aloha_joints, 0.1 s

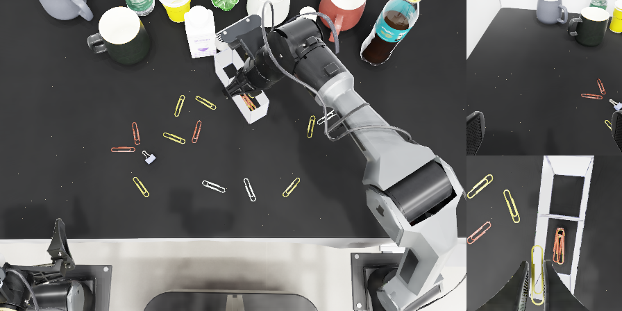R joints 30 116 -101 10 68 -6, 379 -39 121, 13 29 -95, 57 -80 -17, 9. L joints 0 0 -29 2 63 -5, 108 314 202, 86 6 -51, 9 -100 3, 99. Camera 54 -5 893, 24 -1 -97, -3 -100 0
[0.005, -0.005, -0.515, 0.034, 1.100, -0.091, 1.00, 0.524, 2.018, -1.767, 0.178, 1.180, -0.106, 0.09]

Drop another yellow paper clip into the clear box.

[0.005, -0.005, -0.515, 0.034, 1.100, -0.091, 1.00, 0.515, 2.042, -1.758, 0.177, 1.155, -0.085, 0.05]
